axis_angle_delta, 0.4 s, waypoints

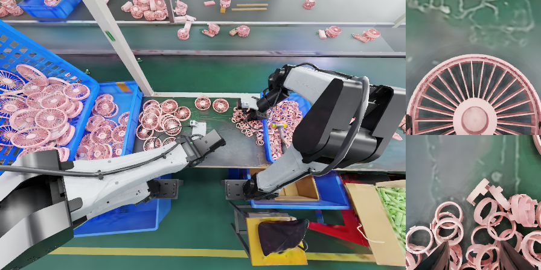R 332 -216 57, -4 39 -92, 100 4 -3, 38. L 213 12 34, 51 -2 -86, 0 -100 3, 88. Camera 50 -5 554, 35 0 -94, 1 -100 0

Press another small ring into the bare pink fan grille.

right position: -2.1 -0.2 -0.9; rotation: 0.04 1.00 -0.09 5.2; gripper: 3.9
left position: 0.4 1.2 -0.2; rotation: 0.57 -0.45 0.68 2.9; gripper: 4.8
